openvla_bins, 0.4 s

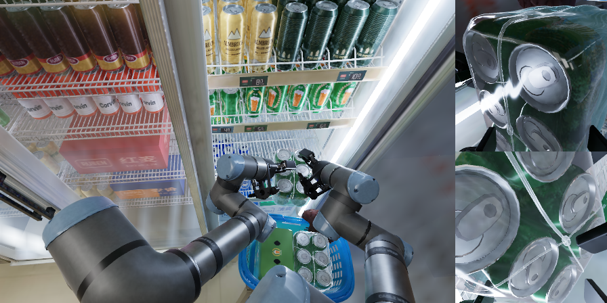R 295 49 899, -15 -15 98, -57 -79 -21, 88. L 212 72 893, 68 10 72, -71 30 64, 88. Camera 890, 0 -60 -80

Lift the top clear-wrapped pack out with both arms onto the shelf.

131 118 136 129 132 131 255 130 117 137 134 130 122 255
